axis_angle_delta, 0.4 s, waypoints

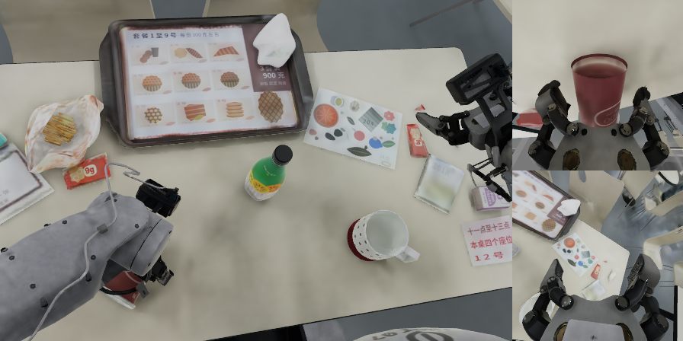R 457 -247 286, 83 16 -54, 41 -82 40, 120. L 258 267 26, -6 4 -100, -56 -83 0, 120. Camera 181 200 838, 27 -20 -94, -10 -98 18

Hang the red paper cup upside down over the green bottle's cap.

right position: -0.2 4.9 3.6; rotation: -0.76 -0.38 0.53 12.3
left position: -0.1 -0.1 -0.4; rotation: -0.02 0.08 1.00 0.4; gripper: 6.5
